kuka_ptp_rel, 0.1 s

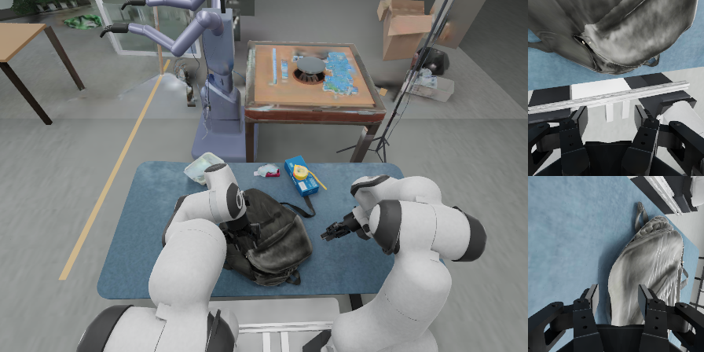R joints -6 18 -9 -135 47 112 68, 407 -213 95, -22 72 -66, -21 63 75, 44. L joints 8 -26 -18 -152 -28 106 -40, 289 119 247, -33 -29 -90, 7 -96 28, 53. Camera -98 78 1133, 62 -1 -78, 2 -100 3

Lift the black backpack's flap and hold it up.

R: PTP_REL {A1 0.05, A2 0.02, A3 -0.01, A4 0.10, A5 -0.12, A6 -0.02, A7 0.18}
R: GRIP(43.6)
L: PTP_REL {A1 0.00, A2 -0.40, A3 -0.99, A4 -1.41, A5 -3.14, A6 1.42, A7 -5.39}
L: GRIP(44.5)
